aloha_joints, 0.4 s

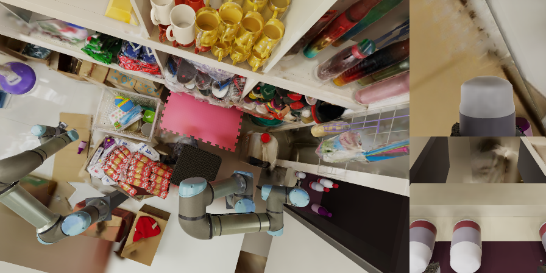R joints -5 -135 145 -130 -98 14, 67 -786 619, -17 -47 -87, 94 -35 0, 74. L joints 108 -31 97 -156 -88 -121, 553 803 168, -1 4 -100, -65 -76 -2, 38. Camera 372 -226 1601, 6 -5 -100, -8 -100 4
[1.878, -0.544, 1.686, -2.728, -1.533, -2.108, 0.44, -0.092, -2.355, 2.530, -2.264, -1.709, 0.238, 0.84]

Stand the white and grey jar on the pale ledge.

[1.763, -0.944, 1.842, -2.520, -1.456, -2.293, 0.00, -0.092, -2.354, 2.530, -2.264, -1.709, 0.238, 0.85]
